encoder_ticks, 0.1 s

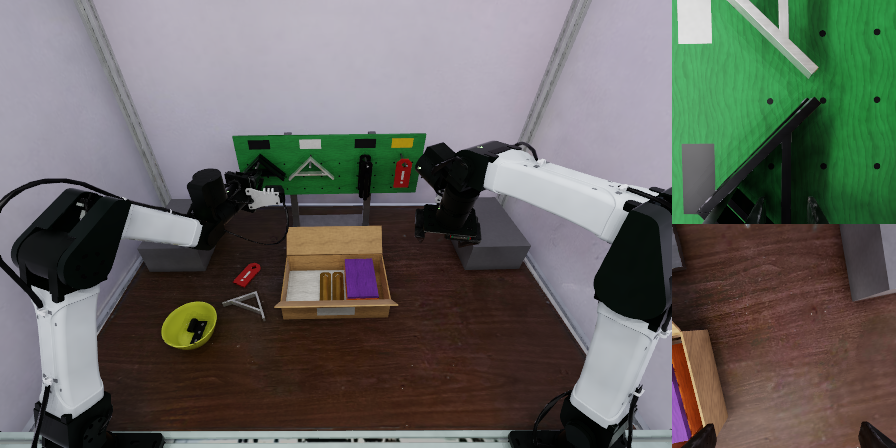R joints 30 105 98 -69 11 38, 362 -237 186, 30 -6 -95, -17 -98 1, 84. L joints -19 116 71 47 3 91, 560 203 238, 93 -37 2, 2 2 -100, 25. Camera -162 2 664, 77 0 -63, 0 -100 0
2384,3237,3167,1258,2177,2479,84,1837,3372,2851,2584,2078,3085,25

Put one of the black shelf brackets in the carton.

2384,3237,3167,1258,2177,2479,83,1837,3372,2851,2583,2078,3085,21
